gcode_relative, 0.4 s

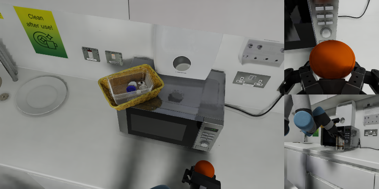R 493 -161 118, 81 -15 -57, -18 -98 0, 68. Camera 135 1 1025, 60 14 -79, 22 -97 0

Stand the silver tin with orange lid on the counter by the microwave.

G91 G1 X0.0 Y0.1 Z0.6 A0.0 B0.0 C0.0 S27.8
